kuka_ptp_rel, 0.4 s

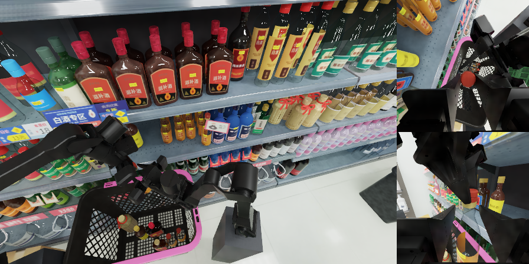R joints -8 102 31 71 10 0, 240 -19 163, 62 78 0, 78 -62 0, 45. L joints 18 121 125 -73 3 9, 247 -16 193, 13 -33 -93, -93 -38 0, 22. Camera -104 -198 736, 64 -13 -75, -20 -98 0

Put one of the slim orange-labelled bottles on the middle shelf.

R: PTP_REL {A1 0.27, A2 -0.09, A3 0.11, A4 -0.51, A5 0.51, A6 -0.14}
R: GRIP(0.2)
L: GRIP(0.0)
